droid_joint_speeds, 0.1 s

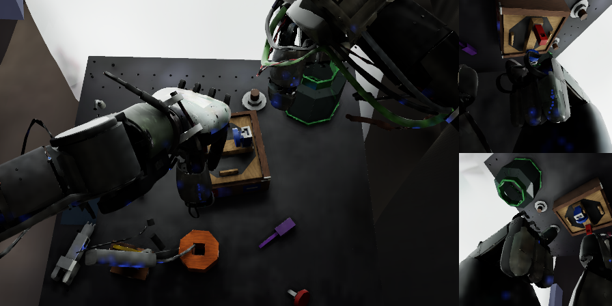R joints 9 -90 91 -28 -66 -17, 526 -96 192, -15 61 -78, -91 23 35, 36, tips 40 102 68, 43 40 73, 23 74 2, 36 73 -13, 47 71 -29. L joints 5 -72 58 42 44 2, 424 9 130, -29 -49 -82, 96 -15 -25, 38, tips 34 -104 78, 32 -38 80, 25 -73 17, 41 -70 5, 56 -67 -8. Camera 165 -14 701, 46 -1 -89, -2 -100 0

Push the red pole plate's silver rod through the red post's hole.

[0.11, 0.10, 0.20, 0.31, -0.02, -0.05, 0.57, 0.000, 0.000, 0.000, 0.000, 0.000, 0.000, 0.000, 0.000, 0.000, 0.000, 0.000, 0.000, 0.000, 0.000, 0.000, 0.24, -0.07, -0.30, 0.57, -0.17, -0.41, 0.54, 0.000, 0.000, 0.000, 0.000, 0.000, 0.000, 0.000, 0.000, 0.000, 0.000, 0.000, 0.000, 0.000, 0.000, 0.000]
